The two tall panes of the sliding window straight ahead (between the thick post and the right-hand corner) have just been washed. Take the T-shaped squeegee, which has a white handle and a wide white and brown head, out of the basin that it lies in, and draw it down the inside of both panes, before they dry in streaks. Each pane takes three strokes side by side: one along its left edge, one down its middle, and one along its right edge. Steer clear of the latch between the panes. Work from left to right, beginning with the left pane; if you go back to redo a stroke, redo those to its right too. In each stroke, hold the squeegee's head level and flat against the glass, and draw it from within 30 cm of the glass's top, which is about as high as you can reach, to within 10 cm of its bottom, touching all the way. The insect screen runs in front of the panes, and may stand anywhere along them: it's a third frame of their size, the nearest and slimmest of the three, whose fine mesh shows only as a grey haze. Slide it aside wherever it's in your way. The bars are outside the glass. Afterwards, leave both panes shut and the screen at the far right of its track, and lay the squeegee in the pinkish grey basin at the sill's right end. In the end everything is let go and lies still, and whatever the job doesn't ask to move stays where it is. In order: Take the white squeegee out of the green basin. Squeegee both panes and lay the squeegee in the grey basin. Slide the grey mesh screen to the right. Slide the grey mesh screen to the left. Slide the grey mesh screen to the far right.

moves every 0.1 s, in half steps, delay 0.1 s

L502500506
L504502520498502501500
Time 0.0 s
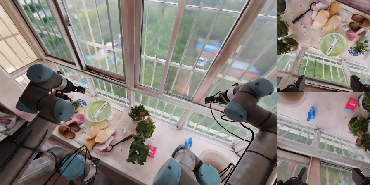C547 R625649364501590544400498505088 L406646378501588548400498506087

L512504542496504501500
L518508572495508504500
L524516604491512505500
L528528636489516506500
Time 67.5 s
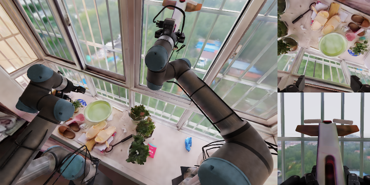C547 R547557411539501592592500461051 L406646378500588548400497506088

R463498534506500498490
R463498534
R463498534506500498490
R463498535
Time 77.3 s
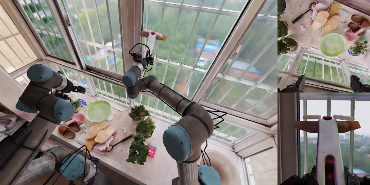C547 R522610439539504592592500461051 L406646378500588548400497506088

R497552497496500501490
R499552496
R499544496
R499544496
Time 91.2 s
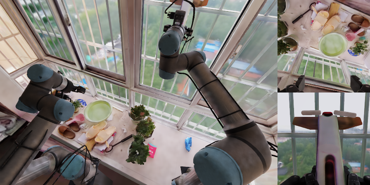C547 R561559423539513591592500461051 L406646378500588548400497506088

R502548499
R501548497
R501550497
R499540496
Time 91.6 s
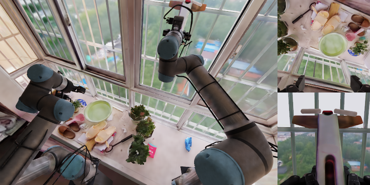C547 R561565423539514591592500460051 L406646378500588548400497506088

R499540496499500503490
R499542496
R499544496
R499546496498500501490
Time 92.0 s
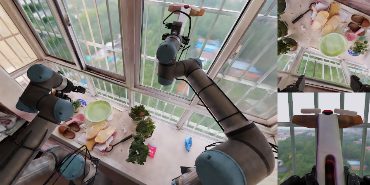C547 R561569423539514591592500460051 L406646378500588548400497506088

R499548496
R499548496496500501490
R499548496
R499548496
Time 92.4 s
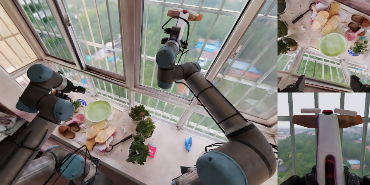C547 R561576423539516591592500460051 L406646378500588548400497506088

R499540496
R499542496
R499542496499498503490
R499544496
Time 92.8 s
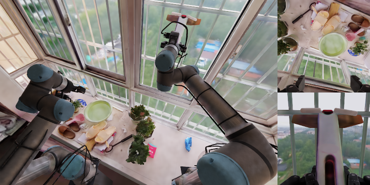C547 R561581423539516590592500460051 L406646378500588548400497506088

R499546496
R499548498499500503490
R501548497
R501548497498500501490
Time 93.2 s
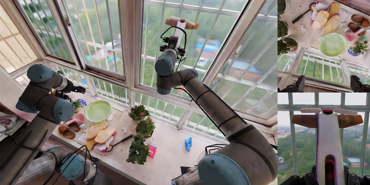C547 R561586423539517591592500461051 L406646378500588548400497506088

R501550497
R501540496
R501540497498500501490
R501542497
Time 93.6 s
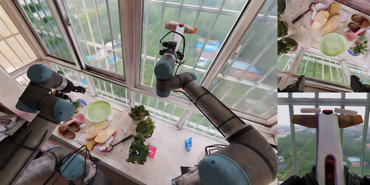C547 R561592423539518591592500461051 L406646378500588548400497506088

R501544497497500503490
R501546497
R499548496
R499548496
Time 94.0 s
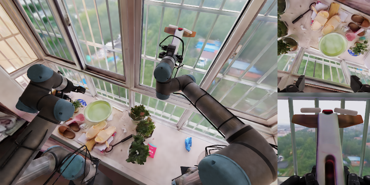C547 R561598422538520590592500461051 L406646378500588548400497506088

R499550496
R499550498498500501490
R499542498
R499544498
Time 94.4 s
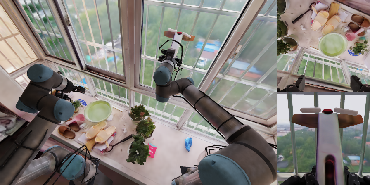C547 R561603422538520590592500461051 L406646378500588548400497506088

R497544499496500501490
R497548499
R497550499
R497552499
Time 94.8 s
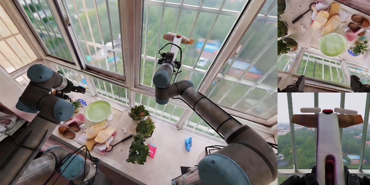C547 R561608422538521590592500461051 L406646378500588548400497506088

R497552499
R497552499496500501490
R497552499
R497544499
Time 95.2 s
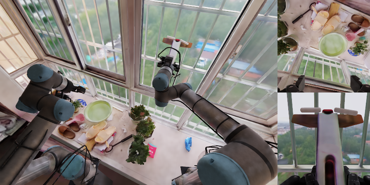C547 R561614422538522590592500461051 L406646378500588548400497506088

R497544499
R497546499
R497548499499500503490
R497550499
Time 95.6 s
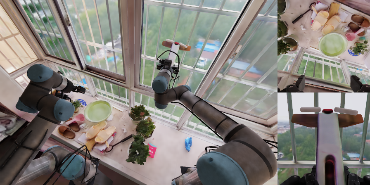C547 R561619422538523589592500461051 L406646378500588548400497506088

R497552499497500503490
R497552499
R497554499
R499554498
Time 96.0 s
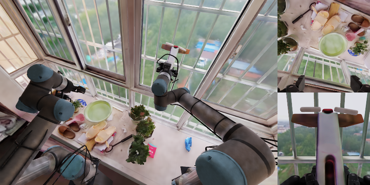C547 R561625422538524589592500460051 L406646378500588548400497506088

R499544498
R499544498498500501490
R499544498
R499548498496500501490
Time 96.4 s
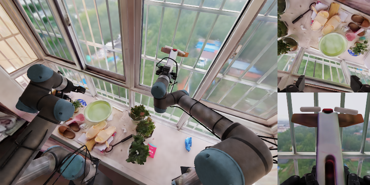C547 R561630421538525589592500460051 L406646378500588548400497506088

R497550499
R497552499
R497552499
R497552499496500501490
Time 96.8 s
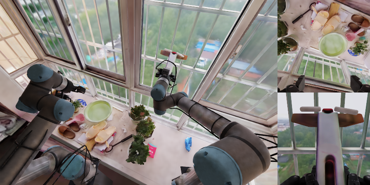C547 R561636421538526589592500460051 L406646378500588548400497506088

R499552498
R499544498
R499544498
R499546498
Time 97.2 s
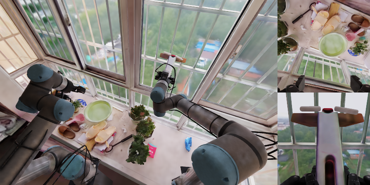C547 R561642421538527588592500460051 L406646378500588548400497506088

R499548498498500501490
R499550498
R497552499496500501490
R497552499
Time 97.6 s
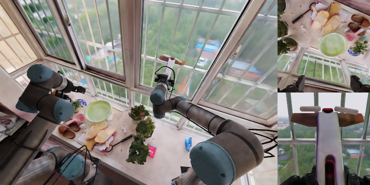C547 R561647421538528588592500460051 L406646378500588548400497506088

R497552499
R499552498
R499544498
R499544498499500503490
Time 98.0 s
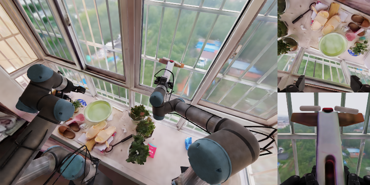C547 R561653421538529588592500460051 L406646378500588548400497506088

R499544498
R499548498497500503490
R499550498
R499552498
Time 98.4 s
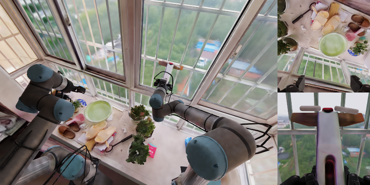C547 R560658421538530588592500461051 L406646378500588548400497506088

R500552500
R500552500496500501490
R500552500
R499544498
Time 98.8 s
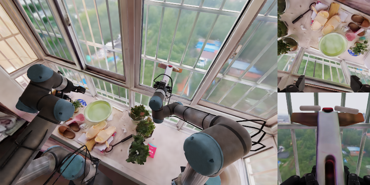C547 R560664421537531587592500461051 L406646378500588548400497506088

R499544498
R499546498
R499548498498500501490
R499550498
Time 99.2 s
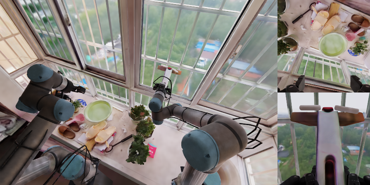C547 R560669421537532587592500461051 L406646378500588548400497506088

R499552498496500501490
R499552498
R499552498
R501552497
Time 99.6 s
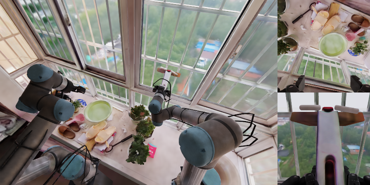C547 R560675420537533587592500461051 L406646378500588548400497506088

R501544497
R501544497497500503490
R501544497
R499548498
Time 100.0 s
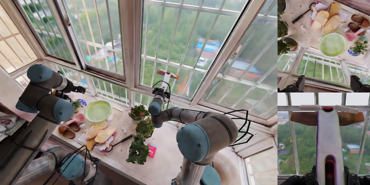C547 R560680420537534587592500461051 L406646378500588548400497506088

R499550498
R499552498
R499552498496500501490
R499552498
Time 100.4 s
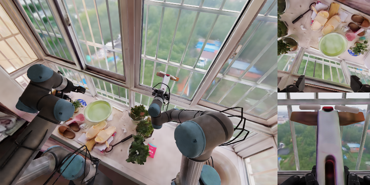C547 R560686420537535586592500461051 L406646378500588548400497506088

R499552498
R501544497
R502544499
R501544497
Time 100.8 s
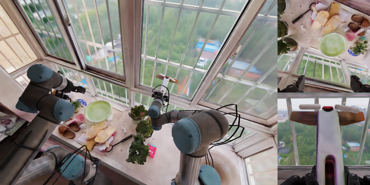C547 R560691420537536586592500461051 L406646378500588548400497506088

R501546497498500501490
R501550497
R499550498496500501490
R499552498
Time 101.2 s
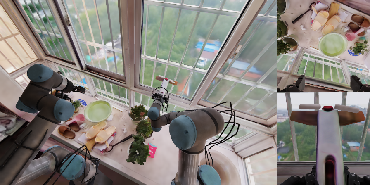C547 R560697420537536586592500461051 L406646378500588548400497506088

R499552498
R501552497496500501490
R501544497
R501544497
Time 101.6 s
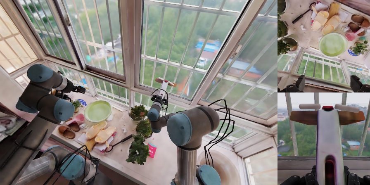C547 R560703420536538585592500461051 L406646378500588548400497506088

R501544497
R499548498499500503490
R499550498
R499550498497500503490
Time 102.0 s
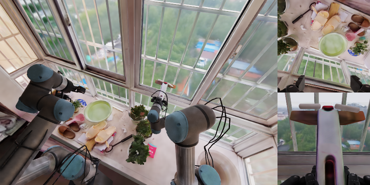C547 R560708420536538585592500461051 L406646378500588548400497506088

R501552497
R501552497
R501552497
R501544497496502501490
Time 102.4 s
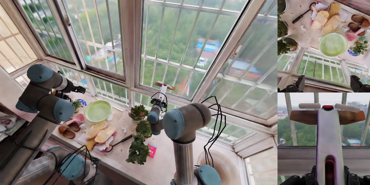C547 R560714420536539585592500461051 L406646378500588548400497506088

R501544497
R499544498
R499546498
R500548500
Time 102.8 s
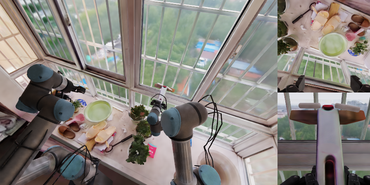C547 R560719419536541584592500460051 L406646378500588548400497506088

R499548498498500501490
R499550498
R499550498
R497550499496500501490
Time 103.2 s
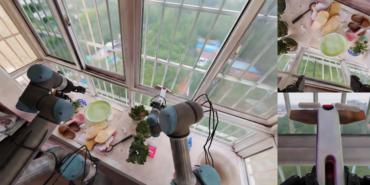C547 R560725419536541584592500460051 L406646378500588548400497506088

R497542499
R501484489
R501426478503500501490
R509374470
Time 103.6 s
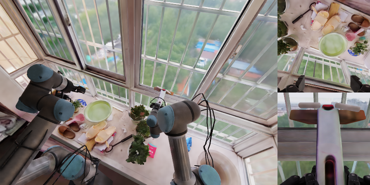C547 R560725418536542583592500460051 L406646378500588548400497506088

R517338463506500498490
R525320462
R522360472
R529356473
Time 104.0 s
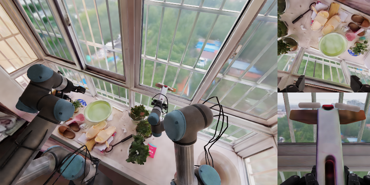C547 R562708415536541584592500461051 L406646378500588548400497506088

R533352478504500499490
R537336479
R542322480506500498490
R533360485
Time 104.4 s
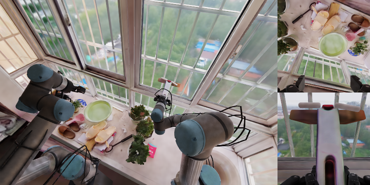C547 R566687412536539585592500461051 L406646378500588548400497506088

R535356484
R535350486506500498490
R539334485
R541320484
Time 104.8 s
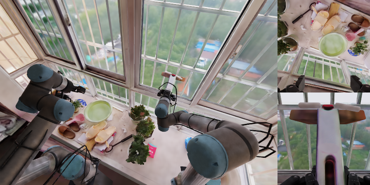C547 R570672411537537585592500461051 L406646378500588548400497506088

R534360487
R533356485504500499490
R535350484506500498490
R539334483506500498490
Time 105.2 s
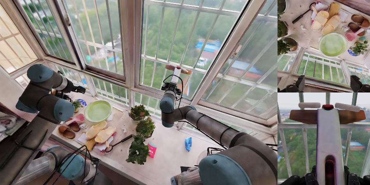C547 R574652409537536586592500461051 L406646378500588548400497506088

R543320484506500498490
R534358487
R534354487506500498490
R535350484
